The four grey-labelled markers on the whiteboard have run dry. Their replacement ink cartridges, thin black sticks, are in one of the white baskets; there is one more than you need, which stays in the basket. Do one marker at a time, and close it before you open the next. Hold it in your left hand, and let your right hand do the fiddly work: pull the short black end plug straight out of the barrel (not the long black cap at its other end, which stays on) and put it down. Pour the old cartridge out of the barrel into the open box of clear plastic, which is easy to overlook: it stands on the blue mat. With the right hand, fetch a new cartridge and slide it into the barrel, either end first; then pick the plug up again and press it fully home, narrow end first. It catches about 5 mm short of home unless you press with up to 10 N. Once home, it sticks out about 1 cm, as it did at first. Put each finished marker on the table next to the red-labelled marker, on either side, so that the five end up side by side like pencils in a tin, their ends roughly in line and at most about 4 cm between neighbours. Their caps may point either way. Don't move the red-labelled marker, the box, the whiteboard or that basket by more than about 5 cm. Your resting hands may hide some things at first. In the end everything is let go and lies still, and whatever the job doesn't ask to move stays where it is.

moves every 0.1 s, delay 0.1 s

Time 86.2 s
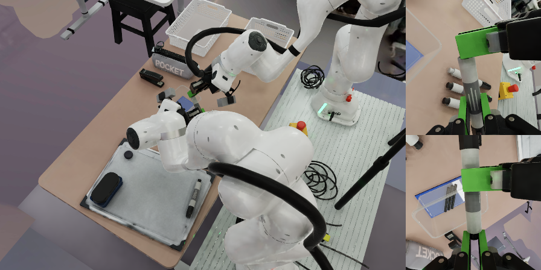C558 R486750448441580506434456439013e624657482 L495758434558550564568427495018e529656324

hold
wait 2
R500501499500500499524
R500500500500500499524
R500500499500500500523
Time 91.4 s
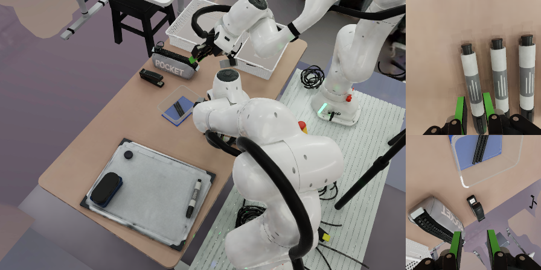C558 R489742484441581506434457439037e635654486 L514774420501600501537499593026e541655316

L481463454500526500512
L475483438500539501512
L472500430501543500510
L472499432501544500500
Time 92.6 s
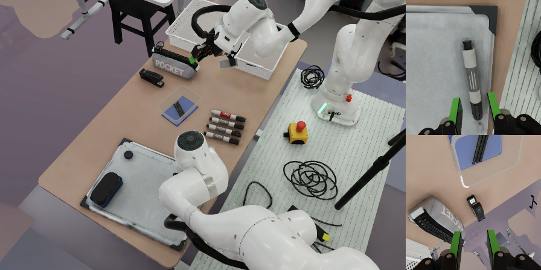C558 R489742484441581506434457439037e635654486 L488772358502600500596498473038e551668263

hold
hold
hold
L500511501
L500523501
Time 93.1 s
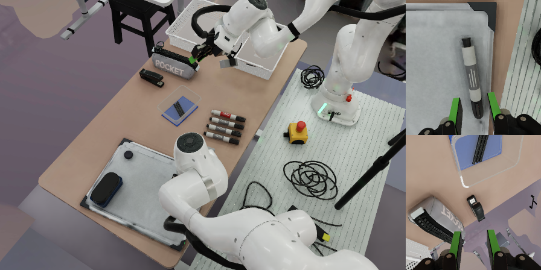C558 R489742484441581506434457439037e635654486 L488773358501600500596499473038e551668264

L500528501500501500500
L498524501
L498518500
L499518500
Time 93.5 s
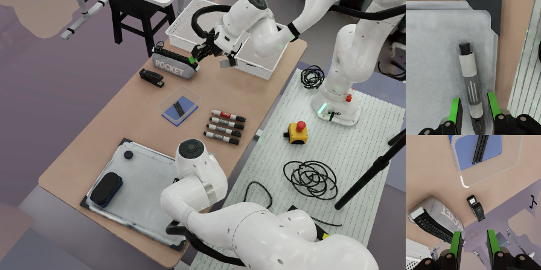C558 R489742484441581506434457439037e635654486 L489783358501600500596499472038e549664269

L499510500500500500462
L499503500500500500462
L499499500500500500465e496502495
L500500500500500500475e496502495
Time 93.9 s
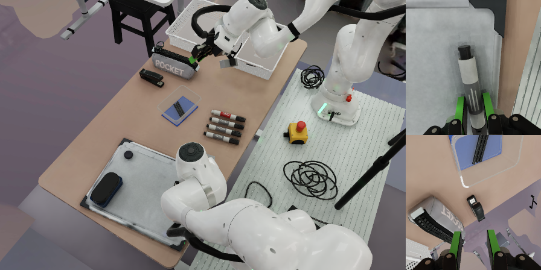C558 R489742484441581506434457439037e635654486 L488785359501600500596499472018e547663271

L500500500500500500482
L500500500500500500482
L500488501500500500482
L500476503
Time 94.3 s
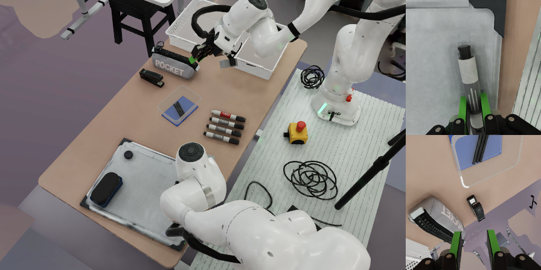C558 R489742484441581506434457439037e635654486 L488785359501600500596499472018e546664269

L501461515
L503458526501499499490
L505465546507494492490
L506473558513490486490
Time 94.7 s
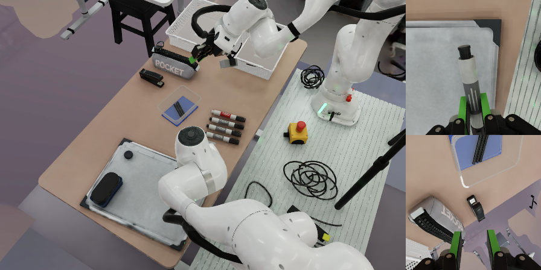C558 R489742484441581506434457439037e635654486 L490768370505600505597497476018e544665268

L504485565517488480490
L505491567518486478490
R495500490 L504493568518486475490
R491499479501501501500 L504493568517487475490
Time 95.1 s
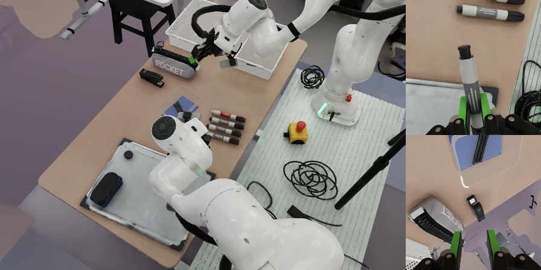C558 R488741482441581506434457438037e633655486 L492762400534586537594465494018e527662280

R483499463502501502500 L504491569516488474490
R478499457503501503500 L504492568515489474490
R480501457503502502500 L502493559513491476490e469500547
R486504462502502501500 L500495551510493479490e474503544
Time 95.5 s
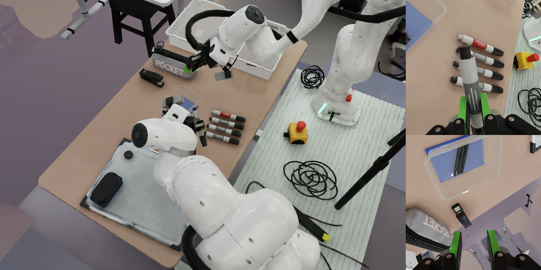C558 R481741464439579509435457438037e628656484 L495758426554560559576435497018e512662294

R497510469 L500497534507496486490
R505516472 L500498524505498491490
R509518479 L498500508502499495490
R509515482 L498500503
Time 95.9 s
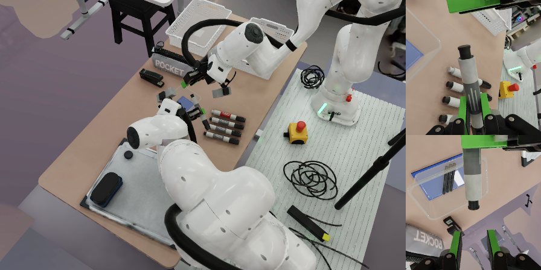C558 R483747453439579510434457438037e624657483 L495757434559549564567426495018e506663302

R504508491
R500503497
R498500500
hold
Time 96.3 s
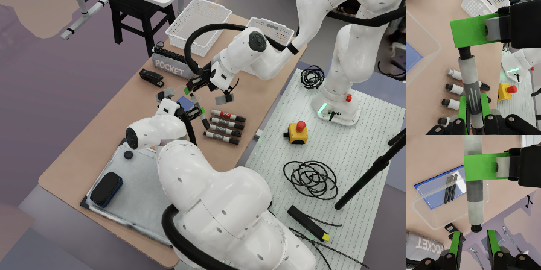C558 R484748452439579510434457438037e624657483 L495757434559549564567426495018e505663302

hold
hold
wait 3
R502503495
R504505489501500500500
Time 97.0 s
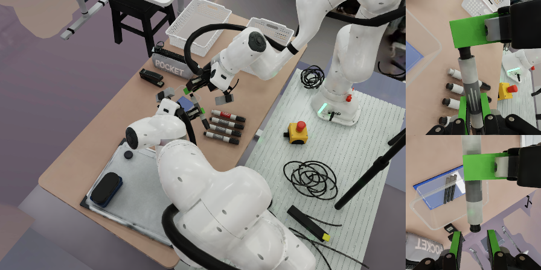C558 R484749451439578510435457438037e623657483 L495757434559550564567426495018e505663303

R504504491501500500464
R502501498501500500464
R499499502500500500468
R500500501500500500476
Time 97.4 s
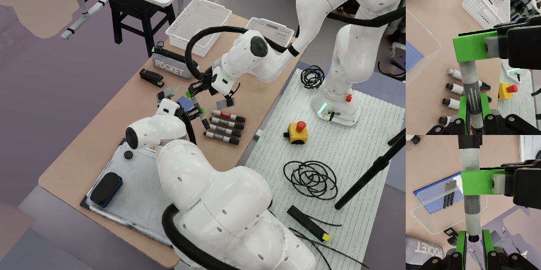C558 R485750449439578511435457438015e623657482 L495757434559550564567426495018e505663303

R498497504500500500486
R496495508500500500487
R493492513500500500487
R492491516500500500487 L501502499
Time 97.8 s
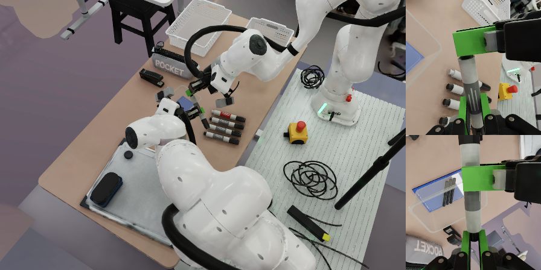C558 R483748451439578511435457438013e623657483 L495757434559550564567426495018e505663303

R495495524499501497490
R499498532497502493490
R515516541494505485490
R530532541492507479490
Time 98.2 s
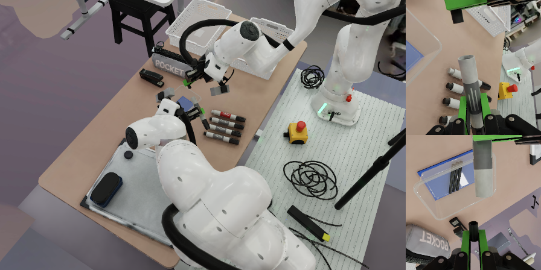C558 R483749465448585510427462443013e623657484 L495758434559550564567426495018e505663303

R538542540492508476490
R535538542492509477490
R534538542493509477490
R532538540493509477490
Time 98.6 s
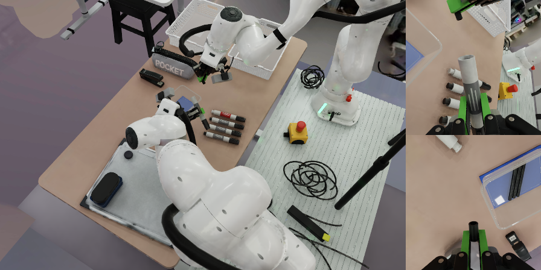C558 R499767483481598504411485458013e620657487 L495758434559550564567426495018e505663303

R524535530496507483490
R516532520497505488490
R508530506499502495490
R503528502
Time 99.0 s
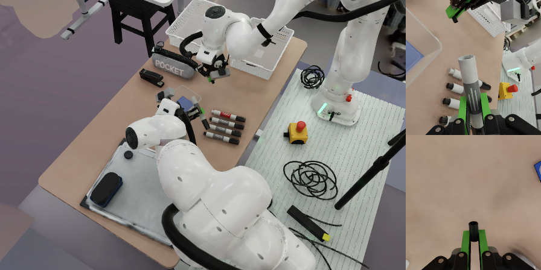C558 R507782493501600501406501466013e613660490 L495758434559550564567426495018e505663303

R499522499
R501518499
R500507500500500500515
R500501500500500500515
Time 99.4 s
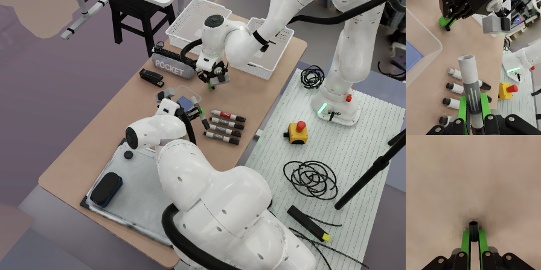C558 R507789492500600501406500465013e609662491 L495758434559550564567426495018e505663303

R500499500500500500515
R501499500500500500507
hold
hold
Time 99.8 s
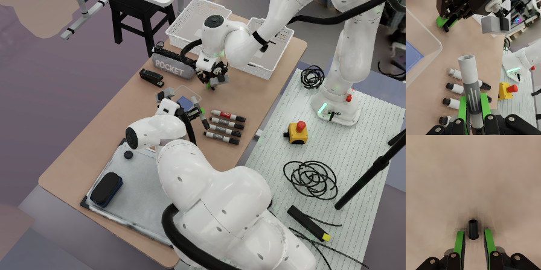C558 R507788493500600501406500465028e611661491 L494758434558551563568427496018e509662306

R501485500 L497501500494500505490
R501471500 L493503501487500509490
R506449502500501499500 L488505502476500516490
R510439503499502499500 L485506503470500520490
R522448510498519500500 L481507502465499524490
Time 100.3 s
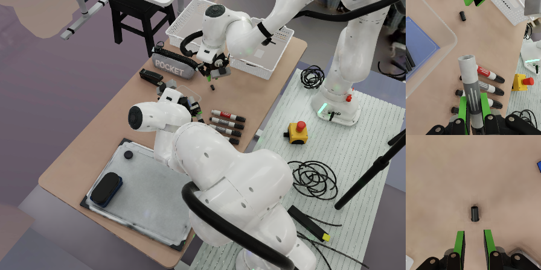C558 R510767494500600500404500472028e621658489 L489760436541582541584449518018e526659322

R533464515498536500500 L480506501463498524490
R537489517499542500489 L482506500463499519490
R534497513498543500489 L485505501464500513490
R533501513498544500492 L489505503468501503490
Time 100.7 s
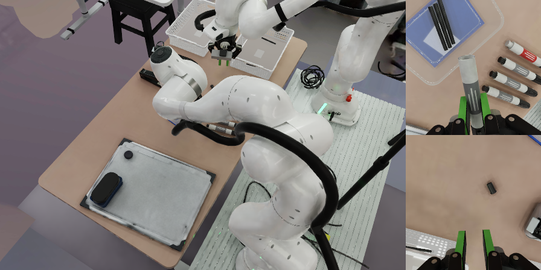C558 R523761500500600498404501527017e635655487 L483763436518598498593484534018e543665347

R533500516498544500500 L491501504471500497490
R533500514498543499500 L493498502472499491490
R533500514498543499500 L496501504472500491490
R533500514498543499500 L499503506476500492490
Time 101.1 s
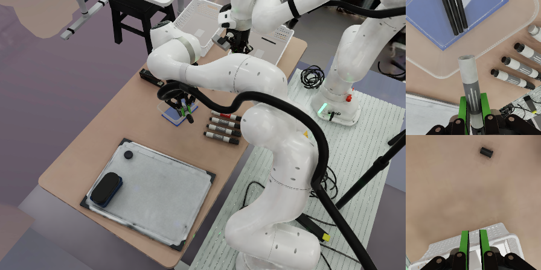C558 R536761506499600495442504581017e647654483 L481764437525588460592491538018e539686373

R534500514498543499500 L497501505481500493490
R534500514497544498500 L498498502490499496490
R534501515497544498500 L498499501497499499490
R536508516498538498500
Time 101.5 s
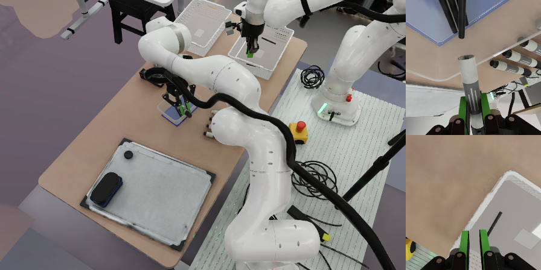C558 R552761514498600492512508599017e658656477 L481764439530579447592492539018e526702382

R539516516498534498500 L502501498
R530522512499519499500 L498504497
R520522510500504500500 L497504497
R507513504 L499502499
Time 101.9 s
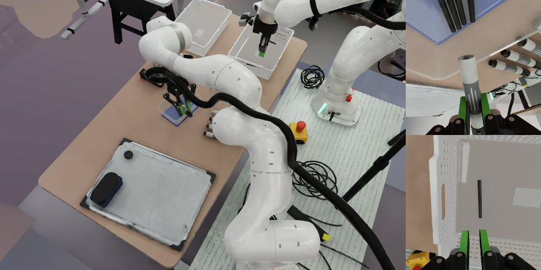C558 R563769518498600491535509593017e663658473 L481764439530579446591492540018e526702382

R502504503
R498498501
hold
hold
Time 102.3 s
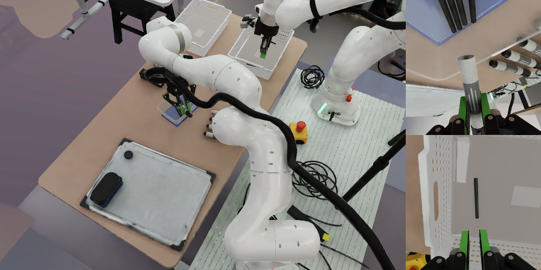C558 R564770519497600491534509593017e662658474 L481765439530579446592492540018e526702382

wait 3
R499512500
R500523500
R499533500
R499533500
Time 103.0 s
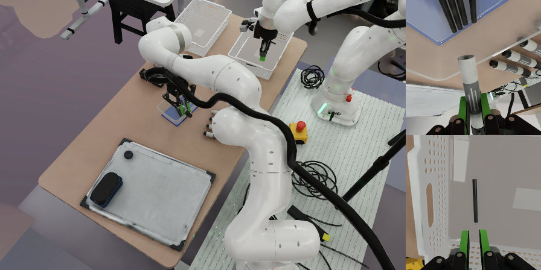C558 R564779519498600491534509594017e658656476 L481765439530579446591492540018e526702382

R498526499
R499520500
R499513499
R499510499
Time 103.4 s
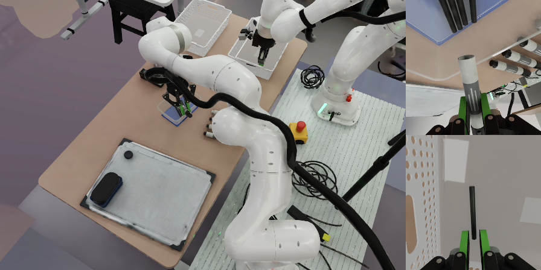C558 R564787519498600491534509594017e652655480 L481765439530579446591492540018e526702382

R499506499500500501483
R499502500500500501483
R500500499500500501486
R500500499500500500495
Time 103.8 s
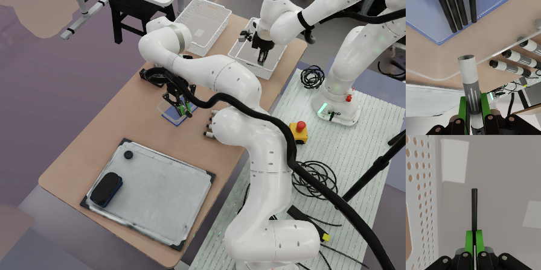C558 R563788519497600492534509594006e651655480 L481765439530579446591492540018e526702382

R502501499500500500495
R500500499500500500495
hold
R500489499 L503499499507499498490
R500478499 L505498498514498496490
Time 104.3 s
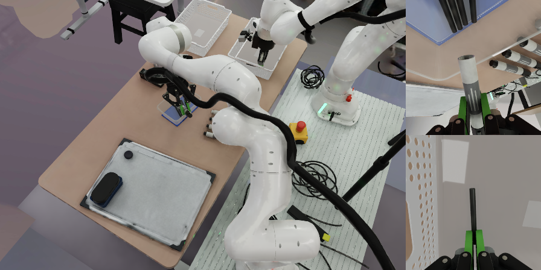C558 R564786519497600491534509594006e655656478 L481765439532581451591488539018e529695378

R498459498 L510495495523495493490
R499471499 L509497494518496495490
R498468499 L511500494523495494490
R489459495501494501495 L513500497531496492490
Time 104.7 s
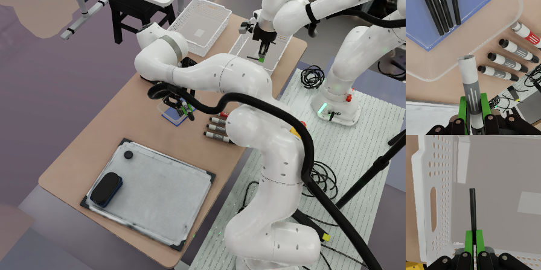C558 R563775518497600491534509594006e661657475 L484763439540588474588471538018e535680368

R490462496501494502495 L512498493527495492490
R488459491500492503495 L513496488529494491490e494454435
R473474486503477507495 L516496498537494491490e485461427
R452469475506464511495 L521496493545491487490
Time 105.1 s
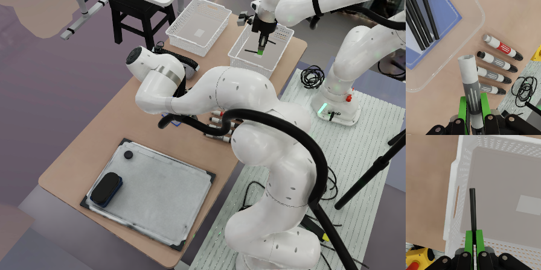C558 R552756512490599494505507600006e664658475 L490759437554579529577440520018e534663343

R448482471508461512495 L517497486539492488490
R450491477510461511495 L512497495532494491490
R450489478511462511495 L510499500521496495490
R450486475512462511495 L506500499514497496490
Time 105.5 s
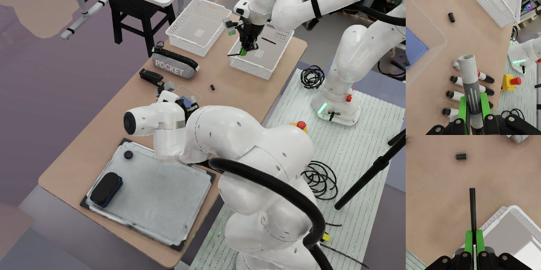C558 R531751500476597499448488584006e659656481 L494758434559553561569427498018e529656325

R449487476514462511495 L503499499507498498490
R449488476515462510495
R449488476517463509495 L501502499
R448486476518464509495
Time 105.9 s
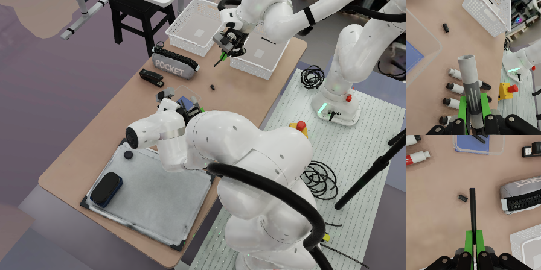C558 R512746490463593502417466544006e650655484 L495757434558550564568427495018e528656323

R449486476520465509495
R449487475521465508495
R448487477523466508495
R447486476524466508495
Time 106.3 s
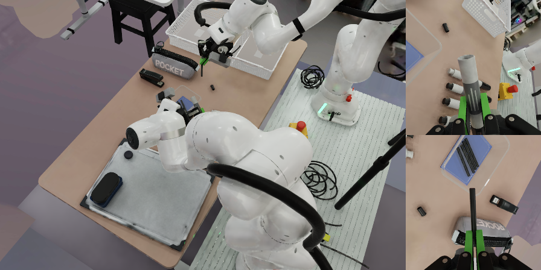C558 R491741479449586507415451482006e636655485 L495757434558550564568427496018e528656323

R454489477522471506495
R462492478520476505495
R480498477514485504495
R495506475508492503495
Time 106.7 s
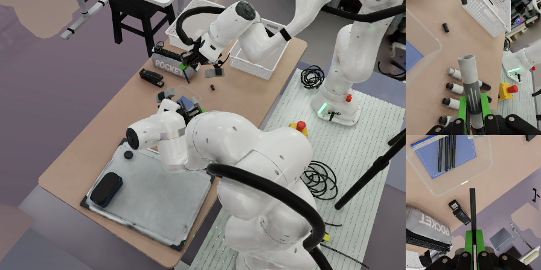C558 R476738469440579510433456441006e625656485 L495757434558550564568426496018e528656323

R507510477504497501495
R509509482
R505505492
hold
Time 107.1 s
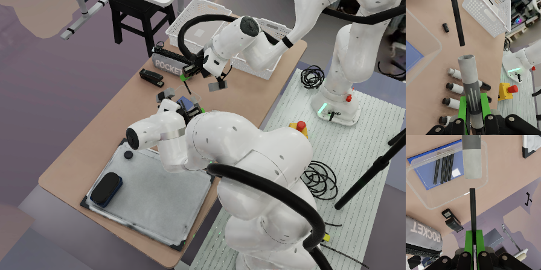C558 R479743460439579511435458437006e623657484 L495758434558550564568426496018e528656323

R499497503
R499498502
R500498502
R500498502
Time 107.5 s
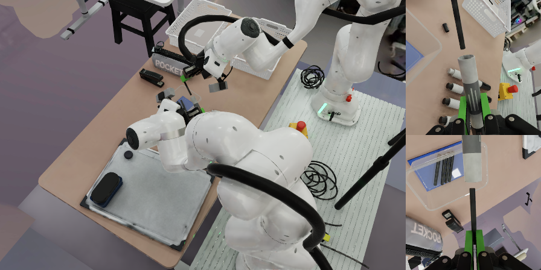C558 R479742461439578511435457437006e624657484 L495757434558550564568426496018e528656323

hold
hold
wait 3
R502502496
R504503492
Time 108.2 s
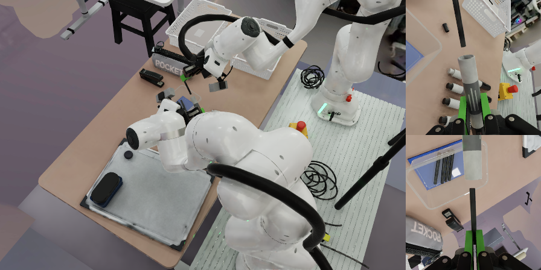C558 R479742461439578511435458437006e624657484 L495757434558550564568426496018e528656323

R506505489
R506505489
R508508486
R510511482
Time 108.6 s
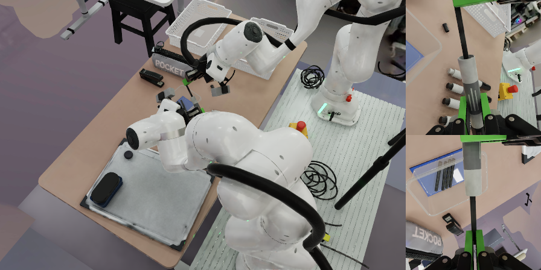C558 R482744456439578511435458437006e624657483 L495757434558550564568426496018e528656323

R511512481
R510510482
R505505490499500500523
R501502497499500500523
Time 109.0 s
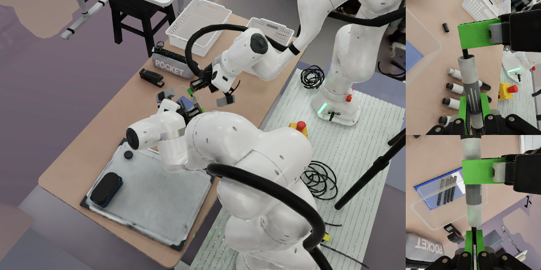C558 R486748449439578511435458437007e624657482 L495758434558550564568426496018e528656323

R498500502500500500521
R499500499500500500512
hold
hold
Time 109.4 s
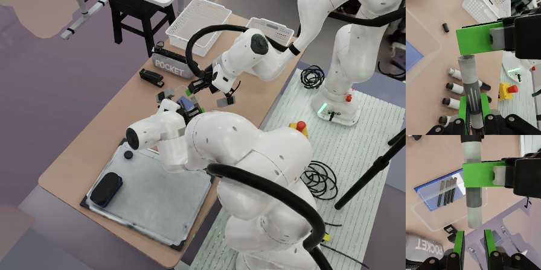C558 R485748449439578511435457437028e624657482 L495757434558550564568426496018e528656323

hold
hold
R494494511
R488487522
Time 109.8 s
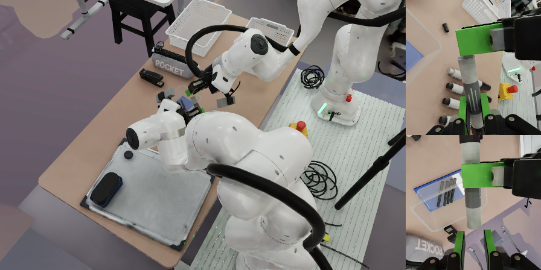C558 R485748450439578511435457438028e624657483 L495757434558550564568426496018e528656323

R496493538496503492500
R510505543493505484500
R529518546491508475500
R537524547490511472500
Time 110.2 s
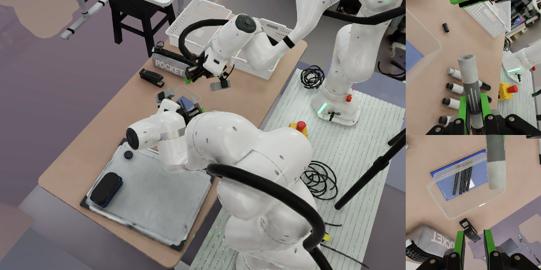C558 R488750469457590509421468447028e624657485 L495757434558550564568426496018e528656323

R540529547490512470500
R536530548492512471500
R527539538495508480500
R519546527497504489500
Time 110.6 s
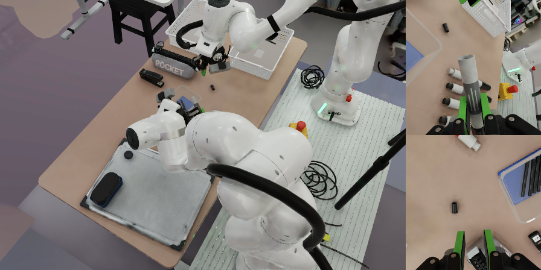C558 R504763488497600502407498464028e620658488 L495757434558550564568426496018e528656323

R512542514499501497500
R508530509
R501511504
R501503502
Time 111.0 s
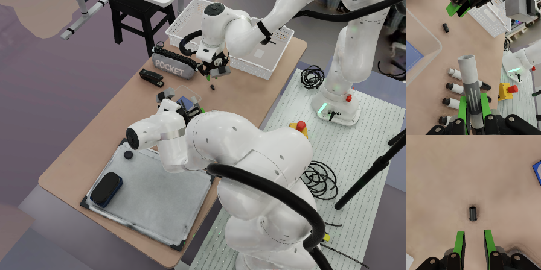C558 R508777492500600501406501465028e615659489 L495757434558550564568426496018e528656323

R499498501
R500499501
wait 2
R500511501
R499522502500499500500
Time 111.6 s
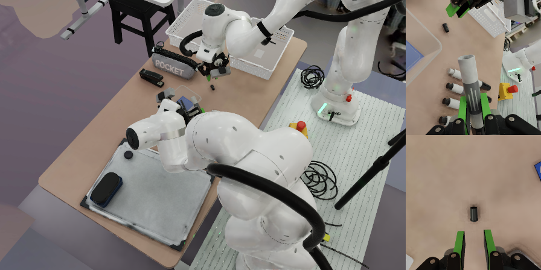C558 R508777492500600501406501465028e614660490 L495757434558550564568426496018e528656323

R498527502
R497523502
R498515501
R499514500
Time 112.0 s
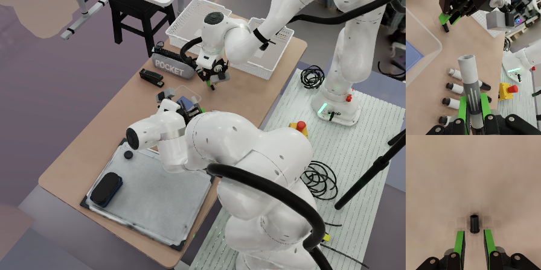C558 R507788493500600500407501464028e609662490 L495757434558550564568426496018e528656323

R499509500500499500472
R499503500500500500472
R499499500500500500476
R500499500500500500485
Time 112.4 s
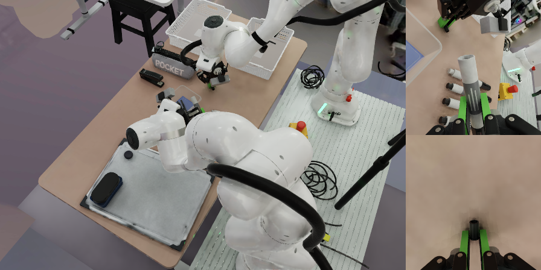C558 R507789493500600501407501464013e608662491 L495757434558550564568426496018e528656323

R500500500500500500488
R500500500500500500488
R500487500500500500488
R500475500
R498455497500499502490
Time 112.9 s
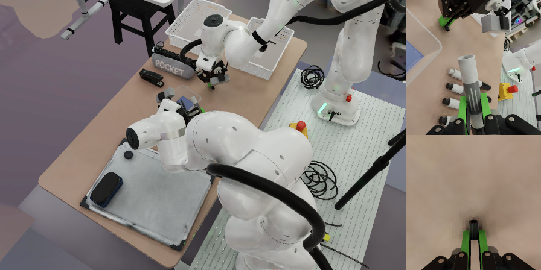C558 R507785493500600501407500464013e611661490 L495757434558550564568426496018e528656323

R496447492500498504490
R482448475501494513490
R469455460503491520490
R462462451505489524490
